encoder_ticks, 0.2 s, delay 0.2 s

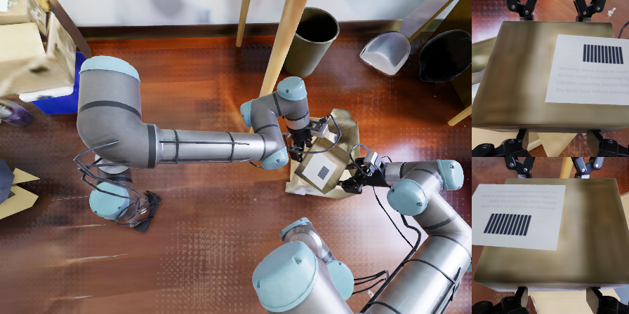R joints 51 -115 127 -89 -64 63, 352 -350 219, 13 47 -88, 96 -27 0, 70. L joints 30 -68 90 -133 -110 -138, 391 -205 218, -13 -46 -88, -96 27 1, 71. Camera -18 -20 976, 37 7 -92, 32 -95 6
2623,742,3491,1034,1322,2765,70,2393,1277,3073,534,793,476,71

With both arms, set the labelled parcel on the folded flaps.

2617,758,3506,1008,1320,2755,70,2389,1293,3077,505,794,469,70
